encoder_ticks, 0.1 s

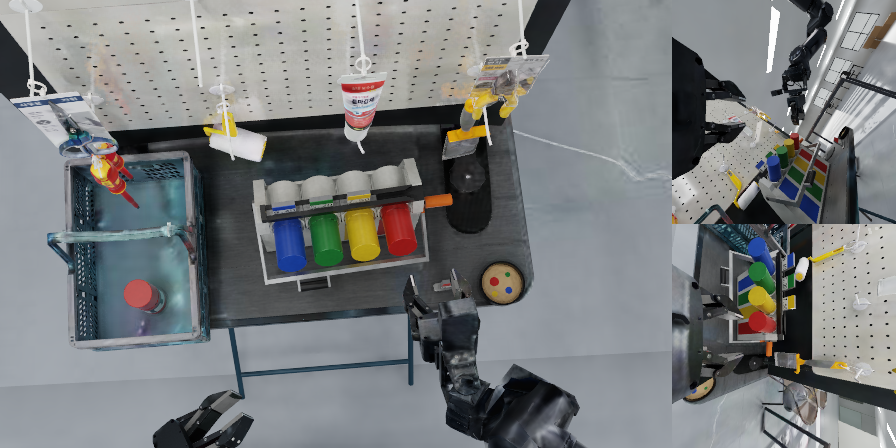R joints -18 -44 47 -115 -64 22 -48, 503 -145 222, 86 11 -50, 11 -99 -2, 55. L joints 30 24 -2 -108 -131 3 53, 328 145 262, 56 -78 26, 78 41 -46, 35. Camera 280 4 1603, 22 -1 -97, -4 -100 0
1838,1548,2579,743,1318,2298,1498,55,2390,2316,2023,823,563,2084,2653,35

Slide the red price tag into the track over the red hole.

1871,1539,2592,782,1354,2252,1537,56,2390,2316,2023,823,563,2084,2653,36
